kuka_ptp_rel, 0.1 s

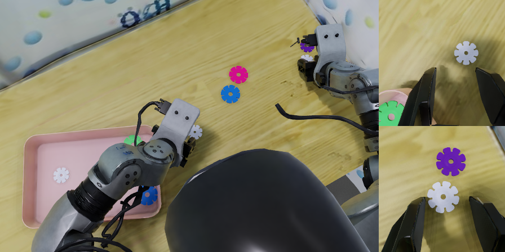R joints -22 -39 -14 6 49 60 -12, 300 -332 12, 58 -20 -79, -31 -95 1, 41. L joints -58 38 -51 -17 -84 64 34, 253 -6 39, 34 -44 -83, -79 -61 -1, 41. Camera 87 48 713, 25 -11 -96, -39 -92 0

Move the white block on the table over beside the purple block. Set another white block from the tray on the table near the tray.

R: PTP_REL {A1 -0.29, A2 -0.05, A3 -0.27, A4 -0.07, A5 0.18, A6 0.37, A7 -0.38}
R: GRIP(41.4)
L: PTP_REL {A1 0.07, A2 1.65, A3 0.66, A4 -0.93, A5 -0.36, A6 0.28, A7 -0.91}
L: GRIP(41.4)
